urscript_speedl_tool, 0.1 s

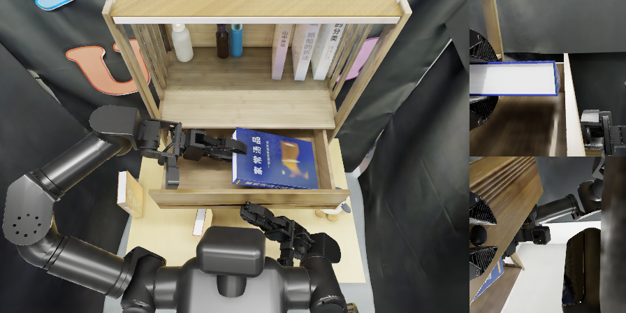R 33 789 225, -73 -62 28, 65 -76 0, 26. L 10 690 361, 94 35 0, -35 94 0, 35. Camera 1423, -1 89 45, 100 1 0

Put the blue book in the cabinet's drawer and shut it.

speedl(in_tool([0.000, 0.000, 0.000, 0.00, 0.00, 0.00]), a=5) # right
rq_move(255) # right
speedl(in_tool([0.001, 0.087, 0.041, -0.07, 0.04, -0.05]), a=5) # left
rq_move(134) # left
